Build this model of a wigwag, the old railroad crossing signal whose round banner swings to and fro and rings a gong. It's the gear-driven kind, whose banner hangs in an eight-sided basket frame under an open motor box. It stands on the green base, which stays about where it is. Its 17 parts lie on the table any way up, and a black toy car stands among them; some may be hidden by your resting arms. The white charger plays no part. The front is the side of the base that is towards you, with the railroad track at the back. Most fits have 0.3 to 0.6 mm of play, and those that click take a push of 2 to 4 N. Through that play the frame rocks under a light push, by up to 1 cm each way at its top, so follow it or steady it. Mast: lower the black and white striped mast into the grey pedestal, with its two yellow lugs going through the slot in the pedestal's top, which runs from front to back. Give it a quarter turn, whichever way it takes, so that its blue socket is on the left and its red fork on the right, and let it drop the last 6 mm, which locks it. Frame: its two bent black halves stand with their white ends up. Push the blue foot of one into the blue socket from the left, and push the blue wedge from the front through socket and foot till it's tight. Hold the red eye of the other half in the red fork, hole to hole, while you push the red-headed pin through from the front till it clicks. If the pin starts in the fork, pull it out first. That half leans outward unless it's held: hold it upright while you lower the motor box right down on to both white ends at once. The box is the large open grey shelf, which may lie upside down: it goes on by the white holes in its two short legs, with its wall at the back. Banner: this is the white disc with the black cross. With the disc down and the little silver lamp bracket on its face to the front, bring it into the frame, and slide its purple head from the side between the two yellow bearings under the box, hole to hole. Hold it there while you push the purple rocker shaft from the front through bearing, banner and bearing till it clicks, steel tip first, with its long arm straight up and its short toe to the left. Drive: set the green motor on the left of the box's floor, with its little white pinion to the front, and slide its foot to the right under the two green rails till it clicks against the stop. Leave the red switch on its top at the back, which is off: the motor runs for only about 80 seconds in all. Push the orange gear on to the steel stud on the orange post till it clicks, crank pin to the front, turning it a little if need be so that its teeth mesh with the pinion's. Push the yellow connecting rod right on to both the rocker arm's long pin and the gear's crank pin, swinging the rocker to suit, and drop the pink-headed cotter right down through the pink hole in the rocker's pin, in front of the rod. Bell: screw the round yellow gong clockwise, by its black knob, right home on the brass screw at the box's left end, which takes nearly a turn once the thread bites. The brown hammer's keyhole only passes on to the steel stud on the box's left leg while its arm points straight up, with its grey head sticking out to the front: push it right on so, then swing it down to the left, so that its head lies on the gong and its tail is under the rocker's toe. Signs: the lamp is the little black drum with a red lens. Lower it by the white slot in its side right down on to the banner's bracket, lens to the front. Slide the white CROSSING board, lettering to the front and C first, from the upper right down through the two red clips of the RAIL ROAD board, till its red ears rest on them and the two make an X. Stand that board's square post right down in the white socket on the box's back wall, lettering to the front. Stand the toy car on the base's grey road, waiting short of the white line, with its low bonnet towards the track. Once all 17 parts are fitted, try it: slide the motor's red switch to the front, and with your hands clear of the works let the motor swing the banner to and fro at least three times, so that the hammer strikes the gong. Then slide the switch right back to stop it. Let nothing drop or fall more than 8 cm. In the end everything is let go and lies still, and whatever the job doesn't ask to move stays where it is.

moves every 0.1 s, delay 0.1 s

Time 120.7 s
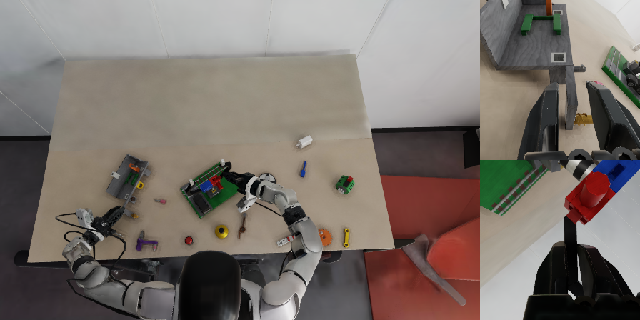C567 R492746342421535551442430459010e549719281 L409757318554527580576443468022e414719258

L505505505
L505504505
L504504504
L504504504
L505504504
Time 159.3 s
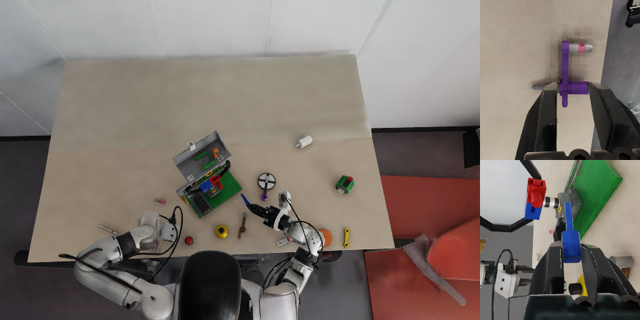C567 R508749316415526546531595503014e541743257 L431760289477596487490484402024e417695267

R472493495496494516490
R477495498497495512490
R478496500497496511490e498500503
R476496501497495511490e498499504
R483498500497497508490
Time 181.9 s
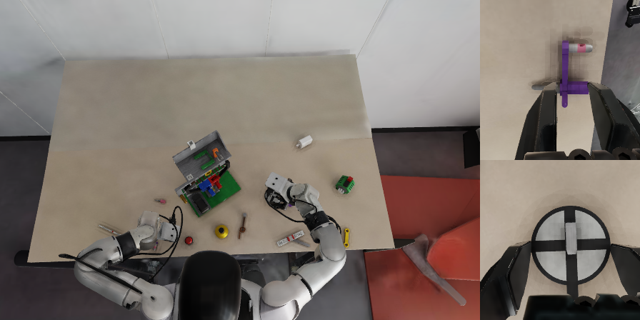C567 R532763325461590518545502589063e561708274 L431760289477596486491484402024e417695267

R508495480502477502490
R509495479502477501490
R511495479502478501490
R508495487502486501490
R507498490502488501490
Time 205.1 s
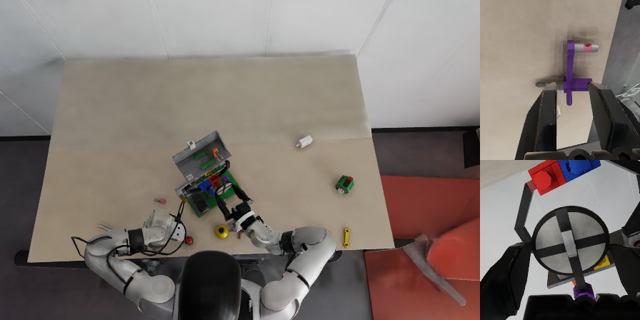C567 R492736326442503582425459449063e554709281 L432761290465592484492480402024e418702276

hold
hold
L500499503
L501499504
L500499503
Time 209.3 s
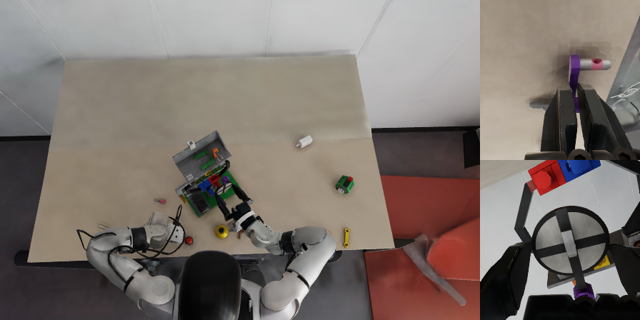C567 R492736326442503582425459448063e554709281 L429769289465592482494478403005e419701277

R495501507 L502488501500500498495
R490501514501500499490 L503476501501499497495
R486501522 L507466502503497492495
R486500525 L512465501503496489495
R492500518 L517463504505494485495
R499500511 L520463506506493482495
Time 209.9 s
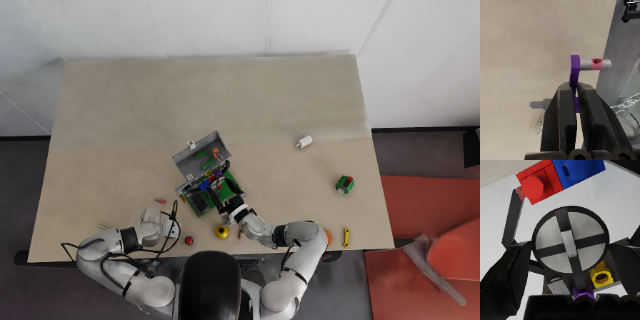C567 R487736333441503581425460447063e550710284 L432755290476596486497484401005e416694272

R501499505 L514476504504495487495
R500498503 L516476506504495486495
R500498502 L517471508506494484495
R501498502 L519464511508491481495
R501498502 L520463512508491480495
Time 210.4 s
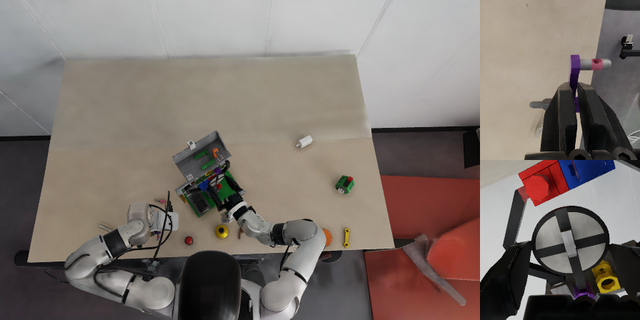C567 R487736333442503581425460448063e549710285 L438744293498600491504491400005e414689265

L521463513508491479495
L520463514508490479495
L520464515508490479495
L519464517509490479495
L518464517509489479495
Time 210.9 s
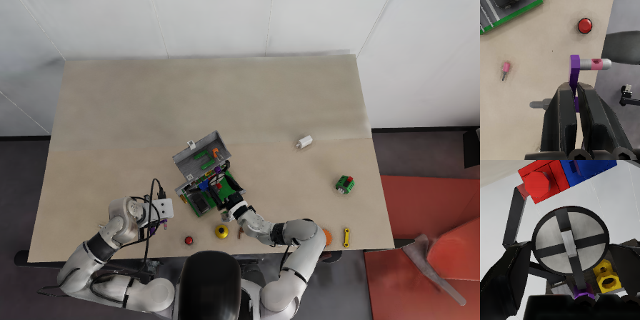C567 R487736334442503582425460448063e549710285 L447729298528596504517499401005e413686260

L518464518509489479495
L518465518508489479495
L518465519508489479495
L518465520509490479495
L518465520509490479495
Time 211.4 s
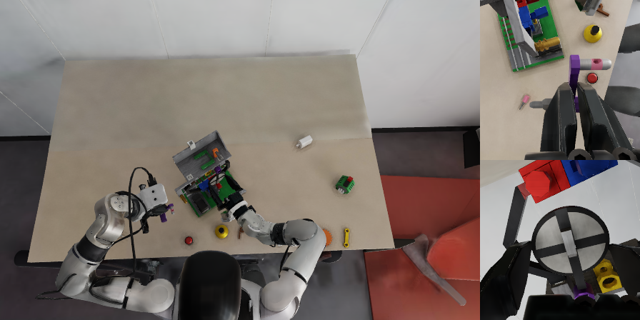C567 R487736334442503582425460448063e549710285 L455715305552583521533503406005e414685260

L517465521509490479495
L517466521509490479495
L511476514506493485495
L511478513506494486495
L510480514506494487495
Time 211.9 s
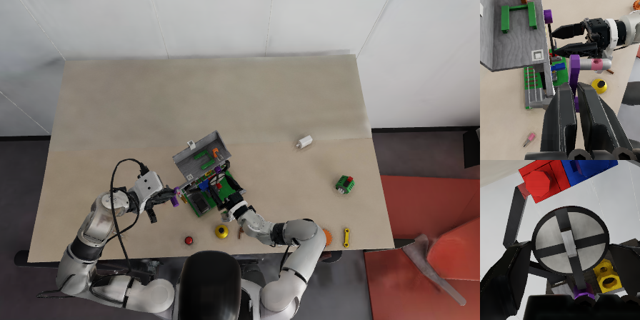C567 R487736334442503582425460448063e549710285 L463703313568563538547502412005e414685260

L510479514506494486495
L507484510504497490495
L506486509503497492495
L505487509503497492495
L505487509504497492495
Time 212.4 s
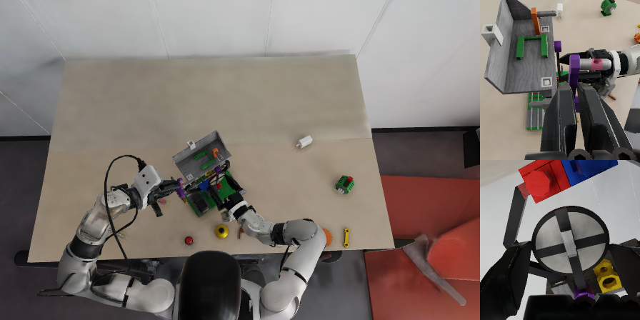C567 R487736334442503582425460448063e549710285 L466698317573552545552500415005e414685261

L504487508504497492495
L503488508503497493495
L503488507503497493495
L503488507503497493495
L503490506503498494495
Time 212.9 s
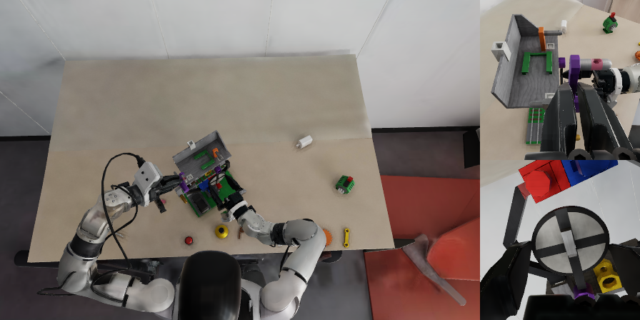C567 R487736334442503582425460448063e549710285 L468695320575545549555498417005e414685261

L501492504502499496495
L500494502
L500494502
L500495502
L500495502
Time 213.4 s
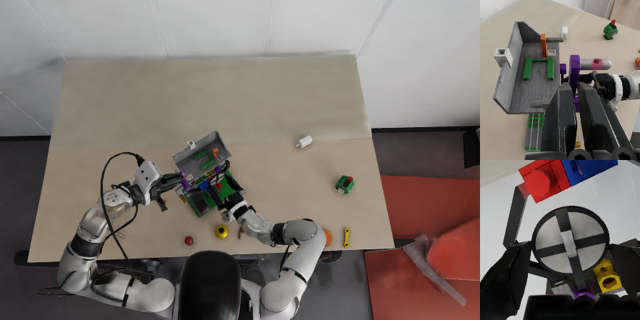C567 R487736334442503582425460448063e549710285 L468694321575543550556498417005e414685261

L500496501
L499497501
hold
hold
hold
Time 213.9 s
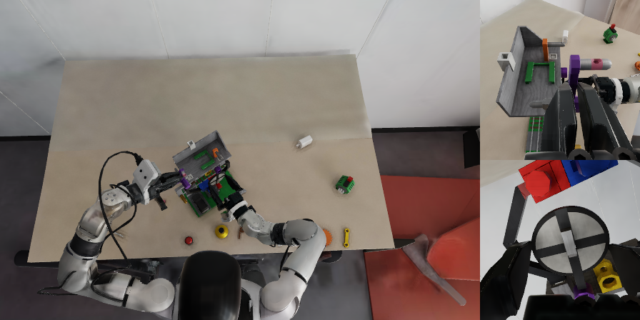C567 R487736334442503582425460448063e549710285 L468693321576541551556498417005e414685261

hold
R497500502
R495501505
R494501507
R494500507
R494500506
R494500506
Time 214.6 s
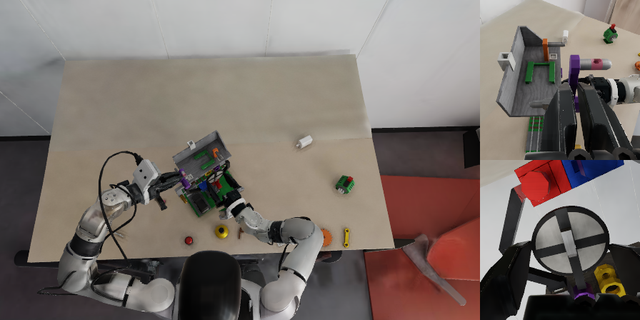C567 R485736336442503582424460448063e547710286 L468693321576541551556498417005e414685261

R495501505
R497500503
R498500501
hold
hold
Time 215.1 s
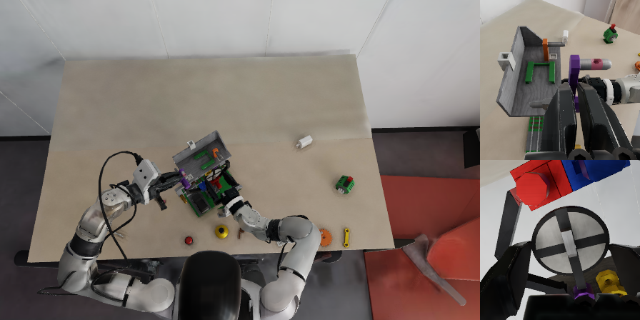C567 R484736338442503582424460448063e546710286 L468693321576541551556498417005e414685261

R498499499
R497499499
R497499498
R497499498
R498499498
R498499498
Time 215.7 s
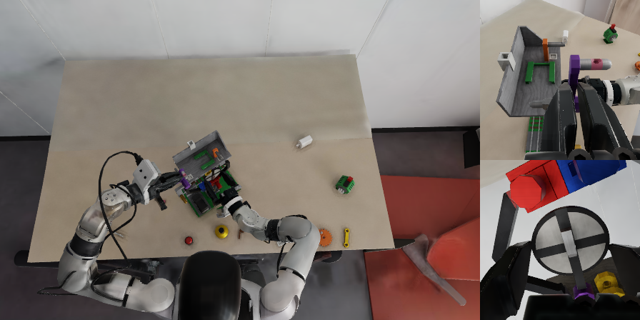C567 R483736337443503582424460449063e545711286 L468693321576541551556498417005e414685261

R498499498
R498499498
R499499499
hold
hold
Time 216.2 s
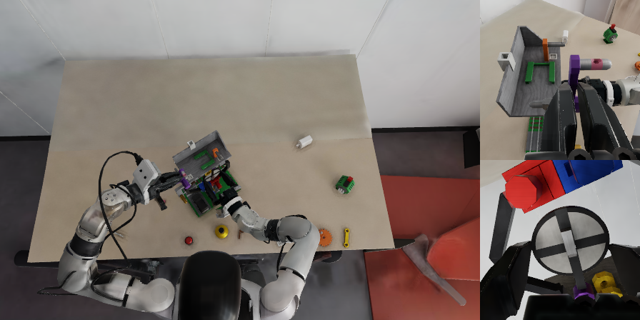C567 R483736337442503582425460448063e545711286 L468693321576541551556498417005e414685261

hold
R499500499
R498500498
R498500498
R498500498
R498501498
R498501498
R497501497
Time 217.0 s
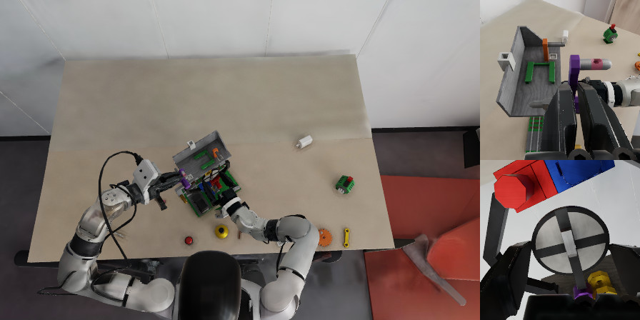C567 R482736336442502582425460448063e545711287 L468693321576541551556498417005e414685261

R496501497
R495500496
R496500496
R496500496
R496501496
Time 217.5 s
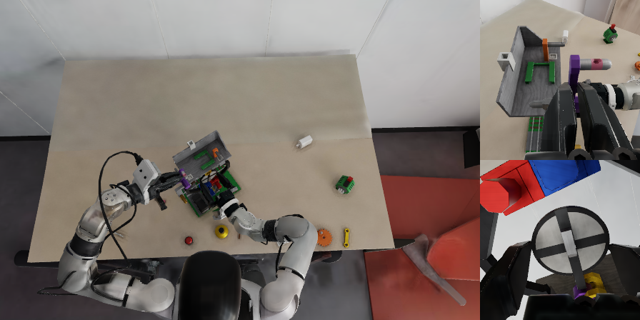C567 R480735335442502582425460448063e544711287 L468693321576541551556498417005e414685261

R496501497
R497501497
R497501497
R497501497
R498501498
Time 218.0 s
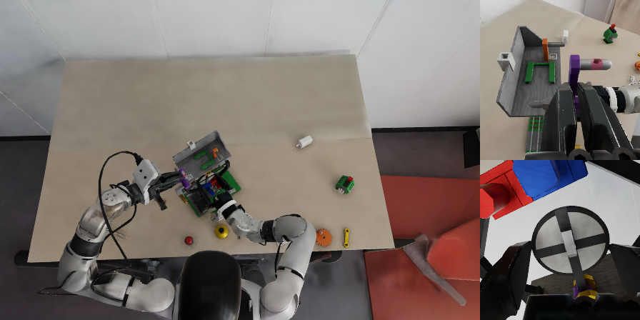C567 R479735334442502582425460448063e543711287 L468693321576541551556498417005e414685261

hold
hold
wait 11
L513504499505500502495
L526507498510501503495
L537512495511502503495
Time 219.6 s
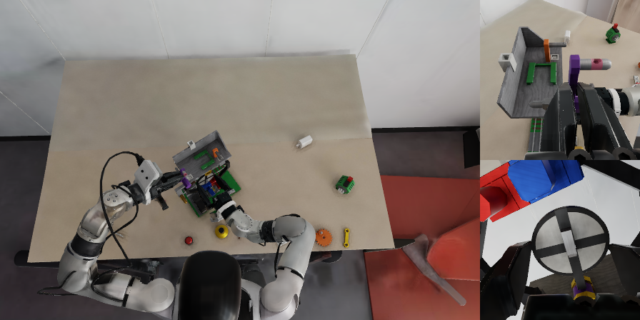C567 R478735334442503582424460448063e542711288 L471694321575541553557503418005e414686262

L540513495511502502495
L532512496508502501495
L528517497503501501495
L526521498499500500495
L524521498
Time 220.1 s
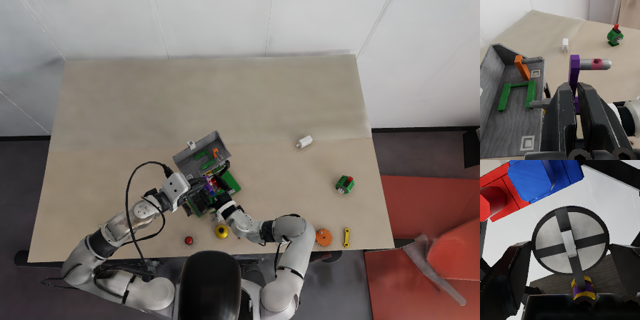C567 R478735334442503582424460448063e542711288 L486700319576536555554513417005e415688266

L516522501495499499495
L510520504493498499495
L507519504492498499495
L504514504494498499495
L499510505495499499495e502509506
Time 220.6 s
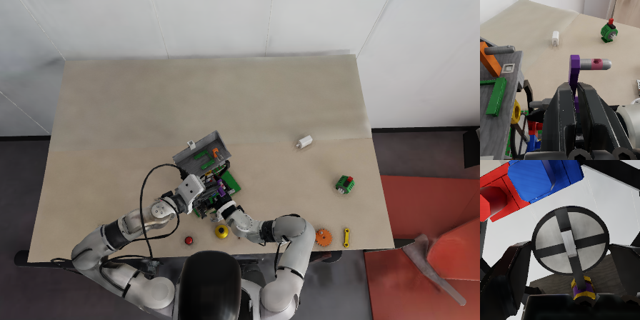C567 R478735334442503582424460448063e542711288 L491708320575540552555505417005e417690272

L497507506497499499495
L496503507498499500495
L497500508
L497503507499500500495
L497503507
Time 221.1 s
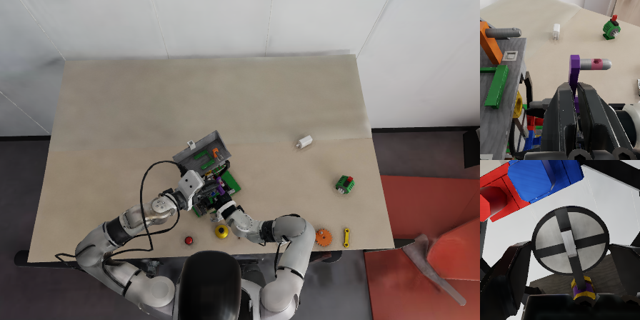C567 R478735334442503582424460448063e542711288 L490711323575542551557499418005e418693274

L498503505
L499502503
hold
hold
hold
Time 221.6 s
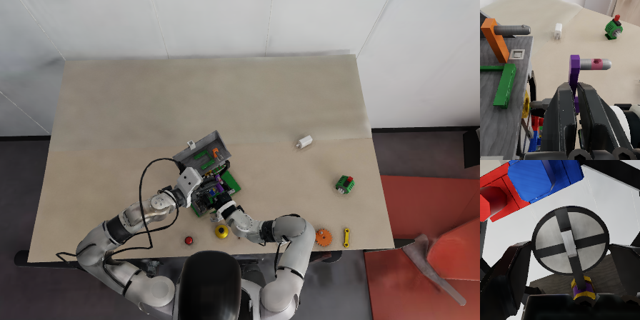C567 R478735334442503582424460448063e542711288 L489712324575542551557498418005e418694274

hold
L499501501
L498500503
L497500504
L496500505
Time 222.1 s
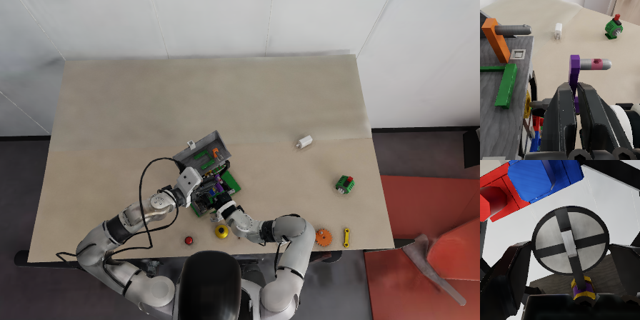C567 R478735334442503582424460448063e542711288 L489712325575542551556499417005e418694274

L497500503
L498501502
hold
hold
hold
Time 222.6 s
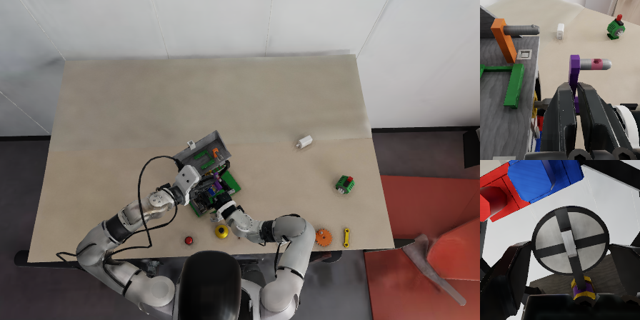C567 R478735334442503582424460448063e542711288 L488712326575542551556499417005e418694274

hold
L499500501
L499500501
L499501502
L499501501
L498500502
L498500502
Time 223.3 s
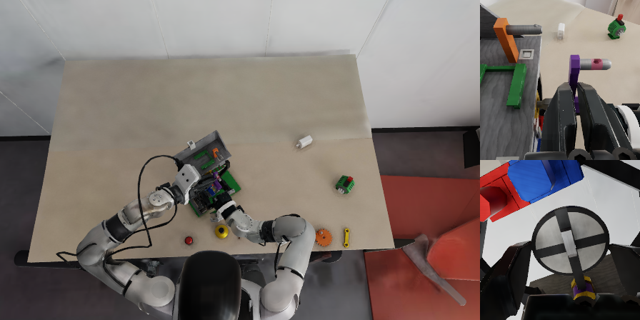C567 R478735334442503582424460448063e542711288 L488712326575542551556499417005e418694275

L497500503
L497500503
L497500504
L497500504
L497500503
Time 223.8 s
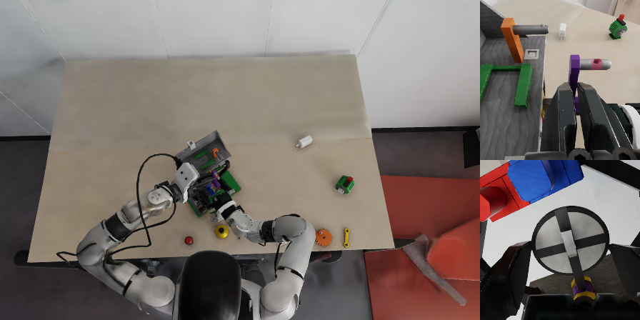C567 R478735334442503582424460448063e542711288 L487712328575542551556499417005e418694275

L498500503
L498500503e501505503
L498500503e501506503
L498499502
L498498502
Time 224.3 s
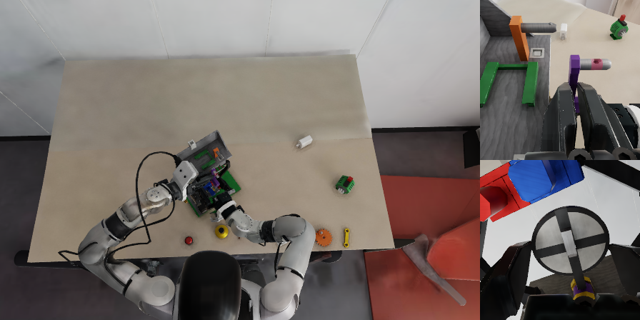C567 R478735334443503582424460448063e542711288 L486713329576542551556499417005e418695275

L498498502
L498499502
L498499502
L497499503
L497499504
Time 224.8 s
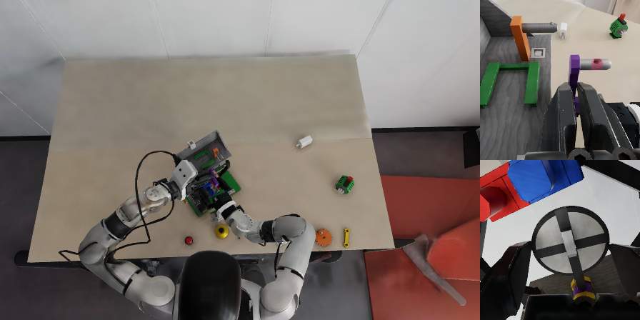C567 R478735334442503582424460448063e542711288 L486713329576542550556498417005e418696275

L497499504
L497499505
L496499505
L496499505
L496499505
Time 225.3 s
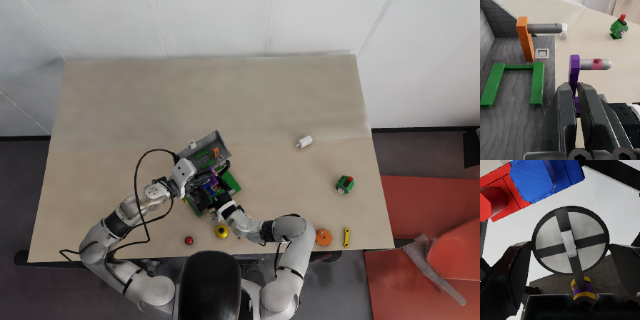C567 R478735334443503582424460448063e542711288 L485713331576542550556498417005e418696276

L496499504
L497499503
L497499503e501505502
L497499503e501505502
L496498504
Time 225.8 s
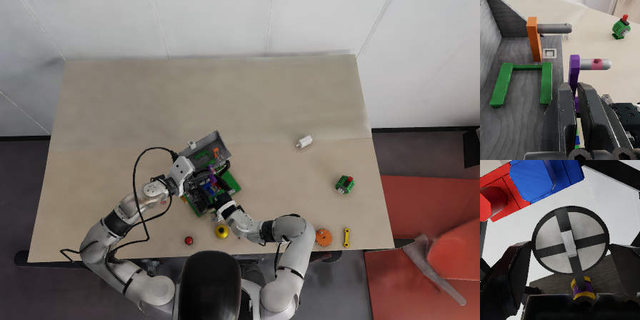C567 R478735334443503582424460448063e542711288 L484713332576541550555498417005e418696276

L495499505
L495498505
L494498505
L494498505501497501495
L495499505501497501495
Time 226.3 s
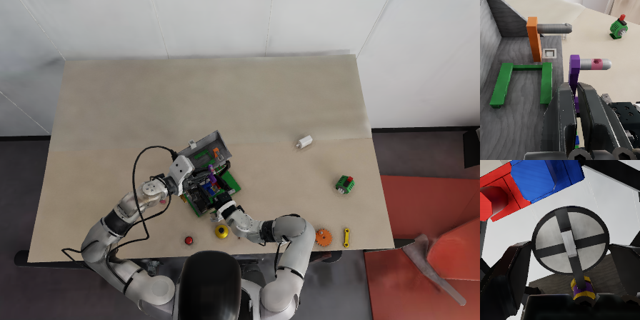C567 R479735334443503582424460448063e542711288 L484713332577541548554497416005e419697276

L495499505501497501495
L495498505501497501495
L495498505501497501495
L495499504501497501495
L495499504501497501495
L495498504501497501495
L495499504501497501495
R500500500501500500514 L497499503501498501514
R500500500501500500510 L499499501500499500511
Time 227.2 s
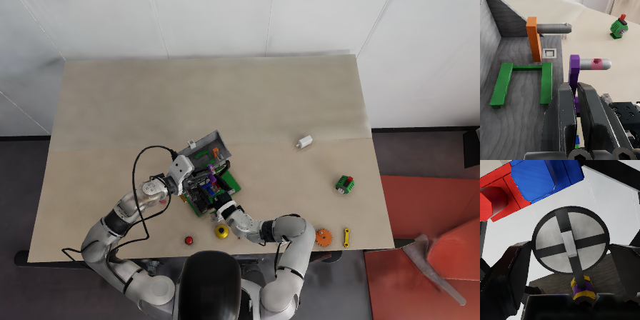C567 R478735334442503582425460448064e542711288 L484713332577542549555497416007e419697276

R501500501500500499507 L500499500500500500507
R503502503
R503502502
R502501501
hold
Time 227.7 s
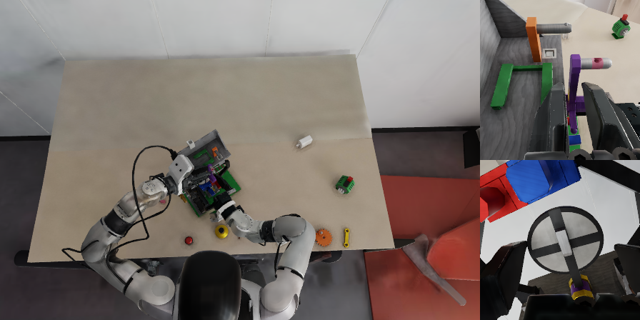C567 R478735334442503581425460447073e543711287 L484713332576542549555497416014e418697276

hold
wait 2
R507499492500501501500 L490495494
R515499483 L481490488501501500500
R520496479501502505500 L474487480502503502500
R521496480501503508500 L472485479504504504500
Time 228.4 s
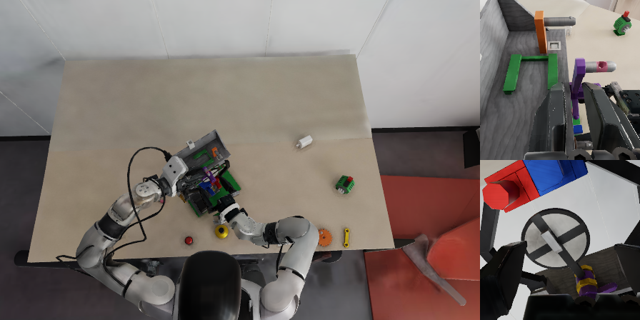C567 R482735331444503583423460449073e545711286 L478711331575543550556499417015e416695272

R514497487501502507500 L484489482503506503500
R515495493501503509500 L483494483503508505500
R519495497501505512500 L476495482505509507500
R519496498501506512500 L475496485505507508500
R521493500502507515500 L476501486505510510500
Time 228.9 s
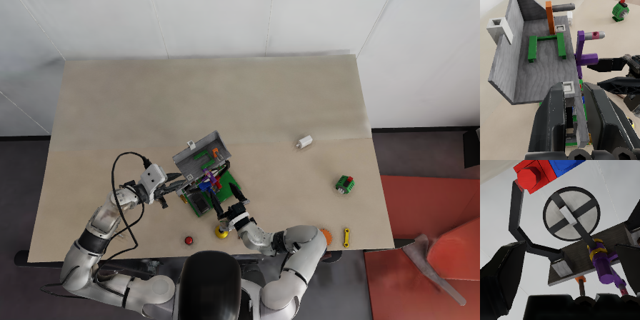C567 R491734327450496587426451455073e550714282 L465707324574546549551508414015e413690261

R526492503502509517500 L472507486506512513500
R532492504502511520500 L467520489505513517500
R534492505502511520500 L471530490503514518500
R534494506502511520500 L477537494500514517500
R534496505502511519500 L480541496499512517500
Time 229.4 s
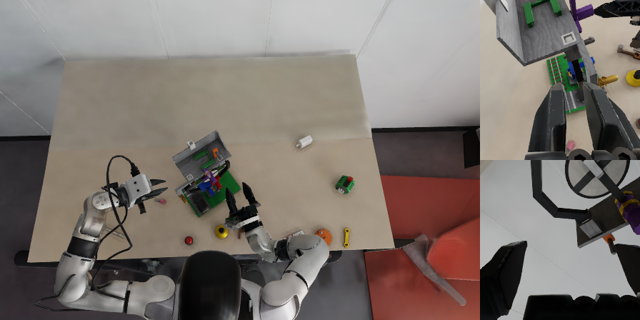C567 R504732328468481593436432464073e553721276 L452714320571559540530526408015e412688256

R526498504501509514500e507515482 L486533498498509513500
R525498503501508513500e508516480 L488535498497509513500
R525497503501508514500 L488539498496510513500
R522496503502507513500 L489537498496508512500
R526499503501508515500 L488537498495508513500
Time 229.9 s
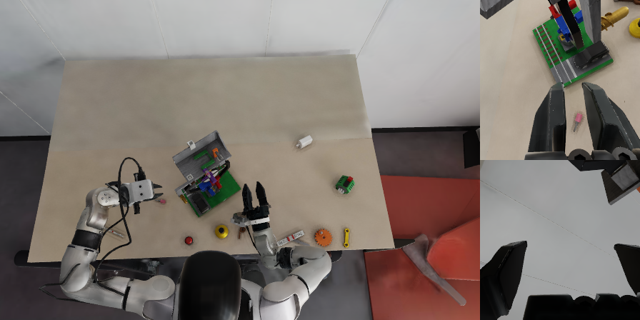C567 R516731330486474595447420470073e555727269 L447729321563572530512529405015e412693261

R529501503501509516500e504516477 L489540498494510515500
R524502502500507514500e503516477 L490534498495508513500
R525500503502507514500 L489533498495508514500
R529498503503509517500 L489536498493510515500e505519516
R535504503501511520500 L489540499491512518500e508522521
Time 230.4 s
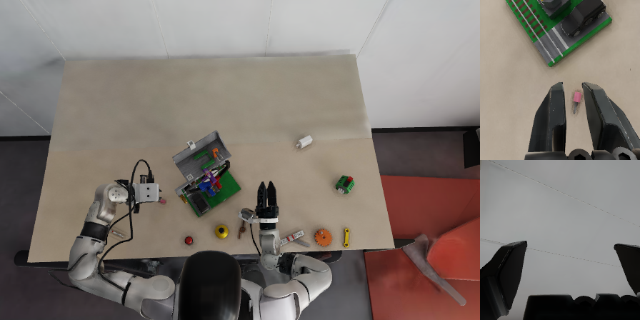C567 R526732330502471596460412474073e556731262 L444742321552583520497525403015e413698266

R537504503501511521500 L486537500491511519500
R538506503501511521500 L485531501491511520500
R538507502502511521500 L487531500490511520500
R538509502502511521500 L488529501489511520500
R538510502502512520500 L488527501489510520500
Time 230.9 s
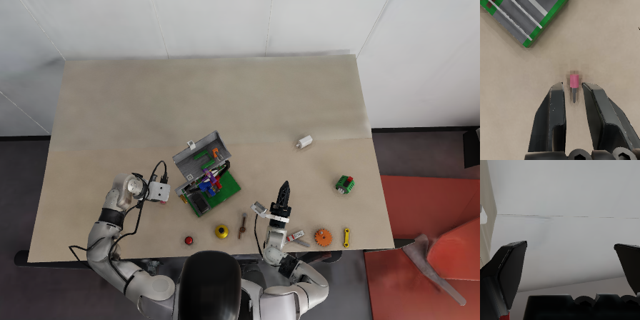C567 R542735331527474593484404477073e555736255 L440756324531595504476512404015e419705276

R537511501501512520500 L489518498492507514500
R537513501501512520500 L491509495495503508500
R537515500501511520500 L495503495497502503500
R536516500501511520500 L499502496497502502500
R534518500501511520500 L499501496498502501500e500492502
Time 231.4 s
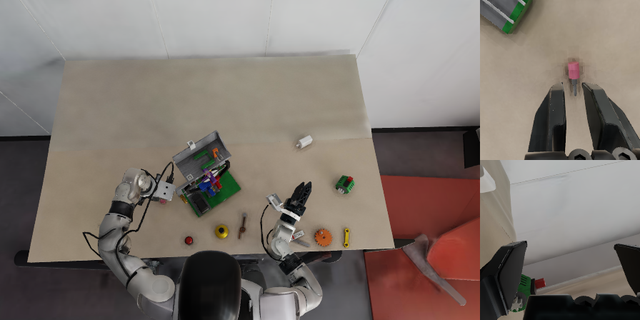C567 R558740332550483585510404475073e551739253 L437761325518598496469502405015e424707282

R534519500501512520500 L500501496e500492501
R533520499501512520500 L502502496
R532518500502512520500 L502503497
R530519500502511520500
R528520501501511519500
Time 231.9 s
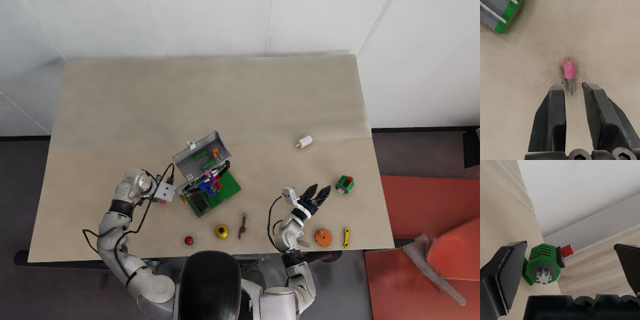C567 R574749333569501572535412468073e548741254 L437762324516599494467500405015e424706282

R518514500501507513500
R515513500501506512500
R513513501501506511500 L500498501
R513514502501506512500
R508510500500504508500 Le501493502
